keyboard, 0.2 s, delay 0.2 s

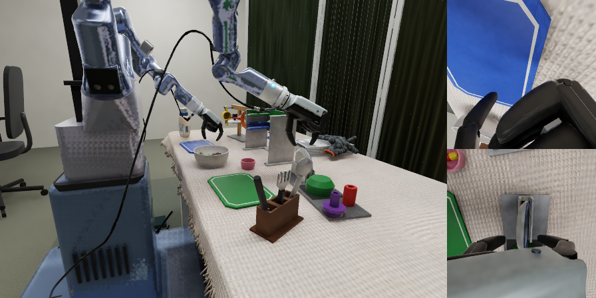R 230 176 665, -1 100 0, 99 1 17, 43, tips -11 66 133, -10 130 139, -16 85 83, -34 84 78, -53 89 76. L -56 254 1048, 7 84 -54, 83 25 49, 54, tips 21 58 129, 23 132 136, 23 85 77, 39 86 69, 57 92 62. Camera 286, 0 28 96, 100 0 0

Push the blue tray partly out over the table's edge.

R> z5 L> a7 f2 s3 x3
